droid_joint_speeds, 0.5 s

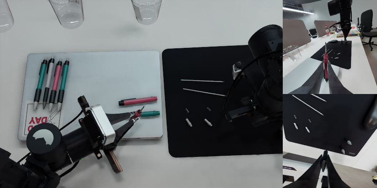R joints 14 96 80 -70 0 -2, 303 -223 99, 1 1 -100, 29 -96 0, 12. L joints -28 106 23 81 35 14, 309 35 104, 47 -88 -4, -87 -46 -18, 10. Camera -3 4 849, 44 1 -90, -1 -100 -2

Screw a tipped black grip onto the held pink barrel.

[0.33, 0.06, 0.32, -0.15, -0.05, -1.66, 1.00, 0.00, 0.00, 0.00, 0.00, 0.00, 0.00, 1.00]
